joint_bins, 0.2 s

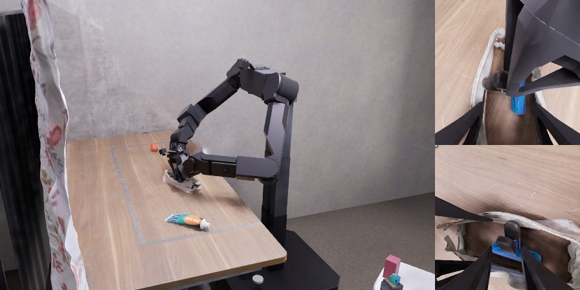R joints -46 21 73 -92 -79 -33 48, 542 23 52, 19 52 -83, 42 -81 -41, 35. L joints 24 -26 -36 86 41 -37 -52, 532 64 45, 22 -66 -72, -92 -39 7, 60. Torso joints 13. Base. Camera 953 1651 799, -33 -88 -34, -94 35 0

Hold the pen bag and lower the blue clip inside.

128 127 128 128 129 128 132 91 128 128 128 128 128 128 128 154 128 128 128 128
